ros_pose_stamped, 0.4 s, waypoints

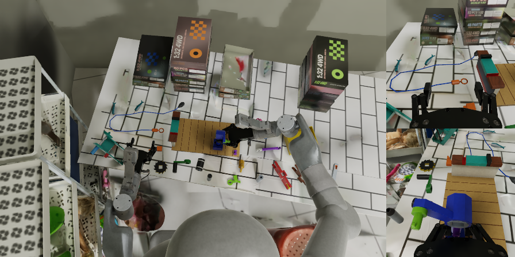R 498 -61 101, 0 88 -47, 100 0 0, 18. L 459 229 125, 96 -13 -27, -13 -99 0, 69. Camera 68 54 1236, 38 -1 -93, 2 -100 2
right_pose: {position: {x: 0.4975, y: -0.0609, z: 0.1006}, orientation: {x: -0.607, y: -0.607, z: -0.362, w: 0.363}}
right_gripper: {position: 0.0178}
left_pose: {position: {x: 0.4591, y: 0.2292, z: 0.1254}, orientation: {x: 0.794, y: -0.052, z: 0.604, w: 0.040}}
left_gripper: {position: 0.0694}

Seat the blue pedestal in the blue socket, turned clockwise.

right_pose: {position: {x: 0.4970, y: -0.0602, z: 0.0947}, orientation: {x: -0.607, y: -0.607, z: -0.362, w: 0.364}}
right_gripper: {position: 0.0042}
